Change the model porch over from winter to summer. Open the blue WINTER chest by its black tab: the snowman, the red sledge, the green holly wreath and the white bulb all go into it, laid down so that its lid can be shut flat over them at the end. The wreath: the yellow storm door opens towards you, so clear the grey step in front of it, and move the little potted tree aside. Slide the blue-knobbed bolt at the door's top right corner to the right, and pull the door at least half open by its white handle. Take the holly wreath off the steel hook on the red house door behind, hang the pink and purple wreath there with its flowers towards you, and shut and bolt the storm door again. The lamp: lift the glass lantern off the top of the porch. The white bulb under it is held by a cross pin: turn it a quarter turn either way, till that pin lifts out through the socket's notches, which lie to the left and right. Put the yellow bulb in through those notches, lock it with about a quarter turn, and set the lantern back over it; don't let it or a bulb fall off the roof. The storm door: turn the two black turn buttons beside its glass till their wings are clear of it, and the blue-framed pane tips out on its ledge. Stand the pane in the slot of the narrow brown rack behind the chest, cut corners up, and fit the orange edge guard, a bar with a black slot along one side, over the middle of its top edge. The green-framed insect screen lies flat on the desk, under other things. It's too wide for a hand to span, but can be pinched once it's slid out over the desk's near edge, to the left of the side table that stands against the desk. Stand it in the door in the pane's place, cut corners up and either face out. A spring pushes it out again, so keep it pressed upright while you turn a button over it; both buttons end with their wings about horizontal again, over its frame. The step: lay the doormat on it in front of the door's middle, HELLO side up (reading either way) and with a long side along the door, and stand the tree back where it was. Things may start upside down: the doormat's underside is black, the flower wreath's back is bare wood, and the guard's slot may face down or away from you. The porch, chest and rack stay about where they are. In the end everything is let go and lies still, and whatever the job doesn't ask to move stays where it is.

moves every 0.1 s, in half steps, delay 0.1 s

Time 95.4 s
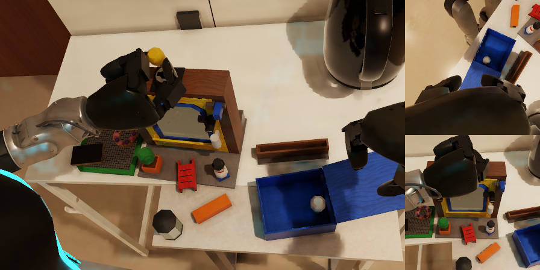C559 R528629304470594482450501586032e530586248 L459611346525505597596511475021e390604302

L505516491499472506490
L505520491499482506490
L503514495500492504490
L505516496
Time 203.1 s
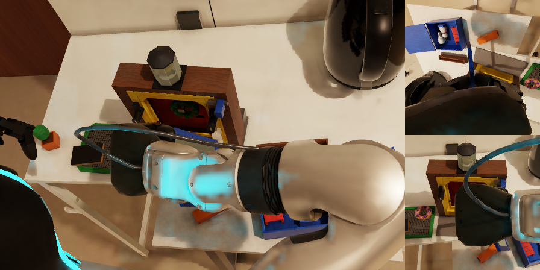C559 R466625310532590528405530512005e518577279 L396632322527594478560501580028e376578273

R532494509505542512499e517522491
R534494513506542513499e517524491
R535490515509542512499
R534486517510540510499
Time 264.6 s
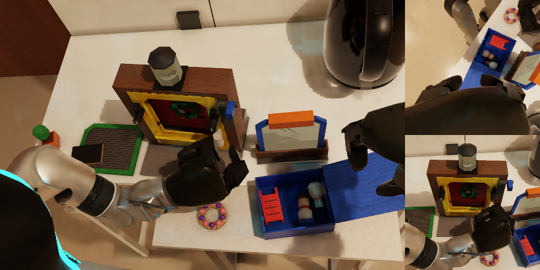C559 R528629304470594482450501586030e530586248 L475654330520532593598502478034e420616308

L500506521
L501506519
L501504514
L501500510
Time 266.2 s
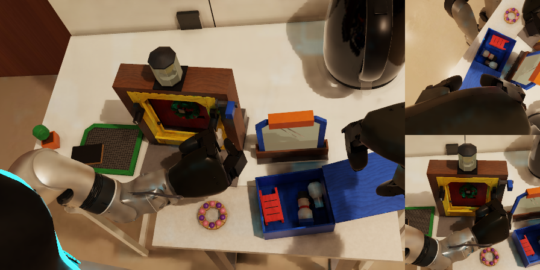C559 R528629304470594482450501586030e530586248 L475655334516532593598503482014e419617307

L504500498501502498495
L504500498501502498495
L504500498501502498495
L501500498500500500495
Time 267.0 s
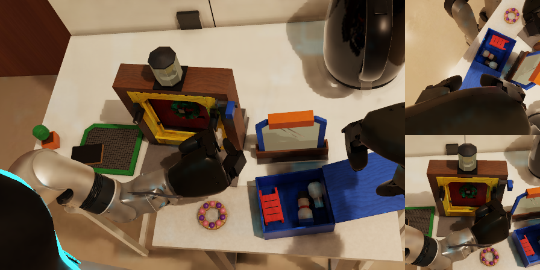C559 R528629304470594482450501586030e530586248 L475655334517532593598503481014e418617307

L491500476500514500500
L479500453500530500500
L469500434498542499500
L462500434498542499500
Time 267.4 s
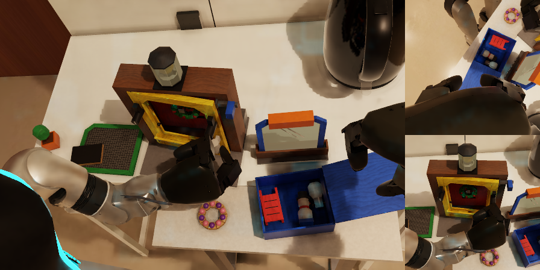C559 R528629304470594482450501586030e530586248 L472655328530532590594503467014e415616308

L457500438498542499500
L452500443498540499500
L445500448498540499500e435488485
L441500450498540499500e430490481
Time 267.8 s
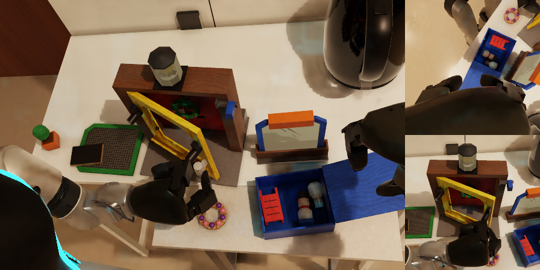C559 R528629304470594482450501586030e530586248 L463655319552532579583503444014e406614307

L438500460498540499500
L439500465497538501500
L456500480497524501500
L460500486498520499500
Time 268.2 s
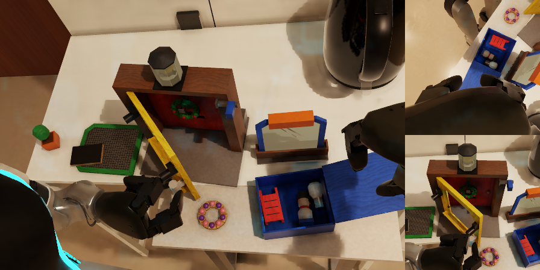C559 R528629304470594482450501586030e530586248 L454655313569532565568503427014e396611304

L460500489498520499500
L457500491498520499500e467496481
L465500493497514501500e473498482
L471500497498510499500
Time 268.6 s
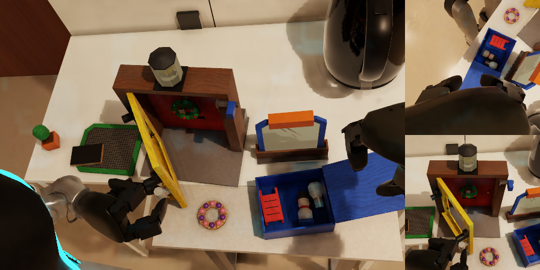C559 R528629304470594482450501586030e530586248 L447655311577532555558502418014e393610303

L476500502500508500500
L476500502498506499500
L476500502497506501500
L476500502497504501500
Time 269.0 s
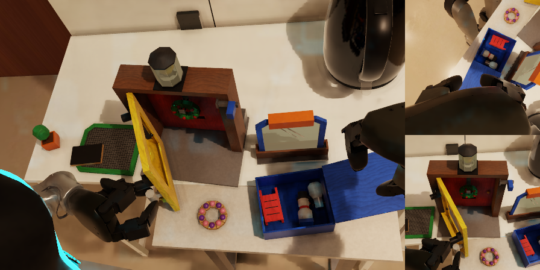C559 R528629304470594482450501586030e530586248 L445655310581532549551503414014e391610301

L476500502497504501500
L480500502
L485500503
L489502503
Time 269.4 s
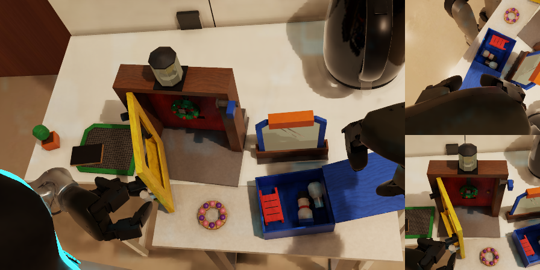C559 R528629304470594482450501586030e530586248 L442654310583532546548503412014e391610301

L489502503497496501526
L491502504497496501526
L490502506497494501518
L493504505497494501513
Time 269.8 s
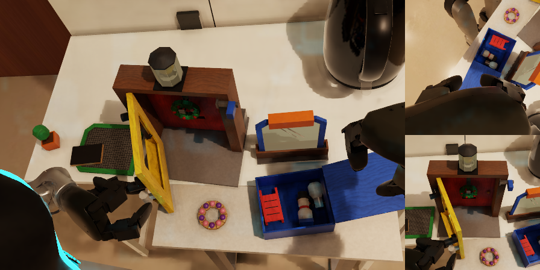C559 R528629304470594482450501586030e530586248 L442654310583531546548502412024e390610301

L495504501499496502509
L496502502499498502507
L497502501499500502506
L498502499499500502506
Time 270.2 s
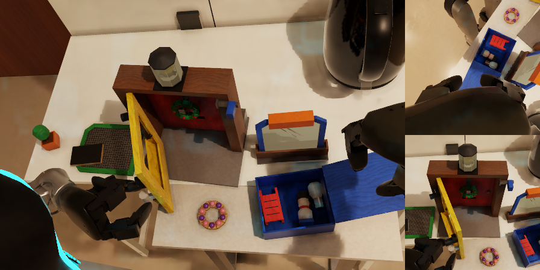C559 R528629304470594482450501586030e530586248 L441654310582532547549502413028e390610301

L500502500500500500506
L500500500500500500505
L500500500500500500505
L501500498500500500505
L500500500500500500505
R482500503505500515500 L479490488
R463502509514498529500 L457482475
R447500511517498539495 L453480478488492500496
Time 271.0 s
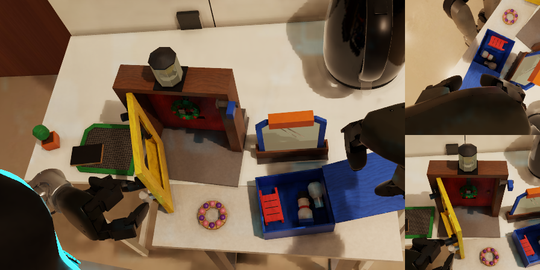C559 R526629304464592485450495587030e530587248 L437653310581533549551502414028e388608299

R443500511517500542495 L465484485478486499500
R441498510516502544494 L472488496468478500500
R441498510516502544495 L475490504463472500500
R440498512514504545494 L475490504461472500500
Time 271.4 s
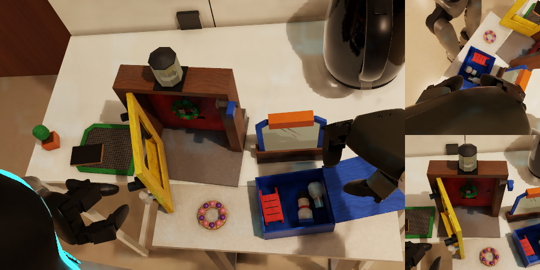C559 R517629306442581494455475586025e531589248 L431650309575540553561490421028e383603295

R440498512509504544495 L475490507462472501500
R440498512506506545494 L476490505462472501500e477476471
R440500512505508544495 L476490505462472501500e477476468
R441500510502510545493 L479488509462472501500
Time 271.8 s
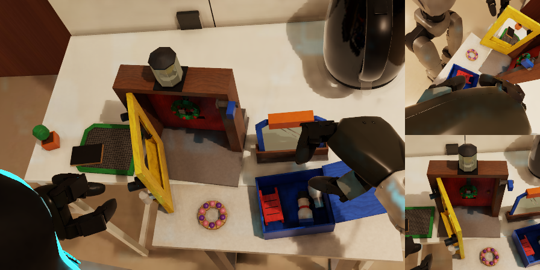C559 R507629308423563500468460586020e531591249 L426648310564554555574475438028e379599292

R441500510500510544495 L481486510463474500500
R438500511496510544494 L479488509463472500500
R438500511494510543495 L477488508463470500500
R437500510489512542495 L475490507461470500500
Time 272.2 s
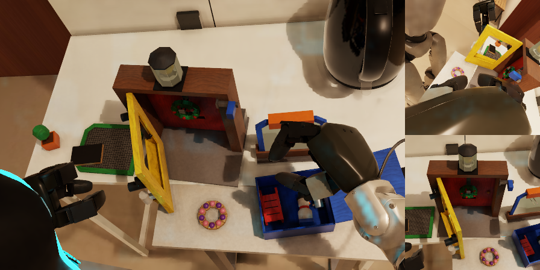C559 R497629310409541506485454588014e531596251 L422645312554565553584465458028e377594287

R437502510486512540500 L476490505461472500500
R435502509482510540500 L476492505461472500500
R435502509480510539500 L476492505461472500500
R434502506476510537500 L476492505461472500500
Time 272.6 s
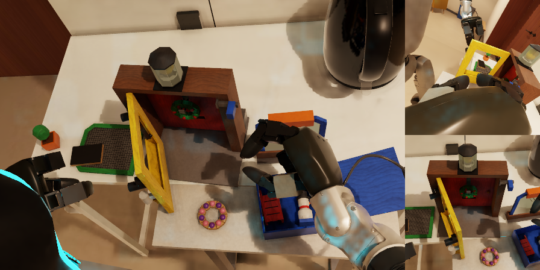C559 R486629313402519511503461592010e531601254 L417643314544577546590459482028e375589282

R433504505475508536500 L476490505461472500500
R430504506471506534492 L475488507463472500500
R429502508470506531492 L477488508463472500500
R429500508467504529500 L476488509463472500500
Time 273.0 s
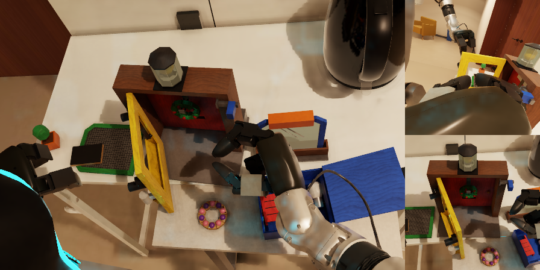C559 R475629315401500516515478596000e530606259 L413641315536586535591459507028e374586278

R428500505465502528500 L475488511463470500500
R426500504463498525500 L475486511462470501500
R426500504462496522500 L475486511465472501500
R431500504465494517500 L475484511465472501500
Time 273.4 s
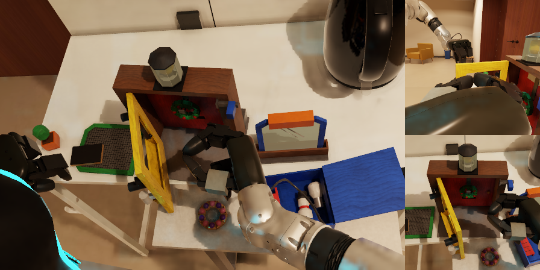C559 R464630318403488519519502598000e527611266 L409639316530593521588465532028e374584274

R436500503469494514500 L474484513465472501500
R442498497479494509500 L475482516466470499500
R449498492490496506500 L475482516466470499500
R451496488 L475482516468470500500
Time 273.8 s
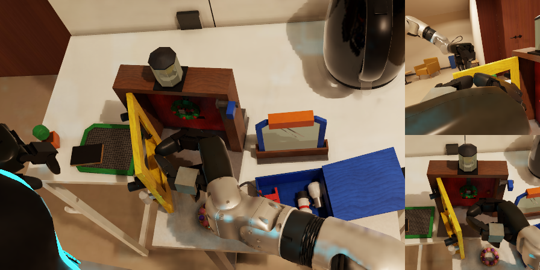C559 R454630319403484520517519597000e522615273 L404637318526596504581476554028e374583271

R448494486 L474480517468470500500
R444496484 L474480517468470500500
R446496485503494499500 L476478518470472499500
R461496487504496498500 L482482515481480501500
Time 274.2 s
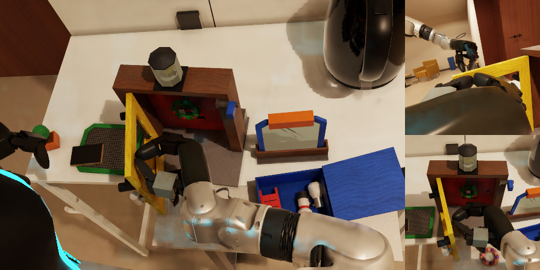C559 R446630318404484521518520596000e517619277 L400635319525596487571491570028e374582270

R467496490e478518510 L482484515484482500500
R468496491504496500500 L483486513484482500500
R467494493504496500500 L482484515484480500500
R475492495506496501500 L489486515488486500500
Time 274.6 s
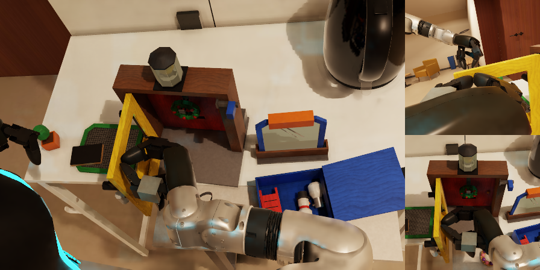C559 R441631317403485521518520596000e513622279 L397634320526594478563500578028e374582270

R478494494504496500500 L493488512497492501500
R478494494506496501500 L496490511
R476494493504496500500 L499492509
R474494492504494500500 L499492509
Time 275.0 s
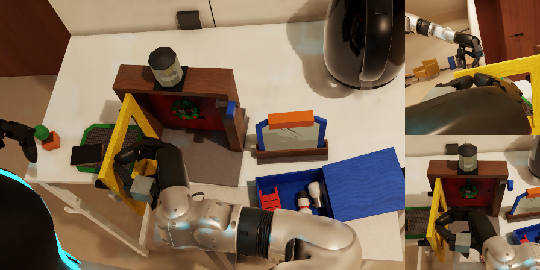C559 R438631317404485522518520596000e511623280 L396633321527593476560503580028e374582270

R477494492504494500500 L499492509
R484494491504494500500 L499492509
R489494491504496500500 L500494507
R489492491504494500500 L500496504
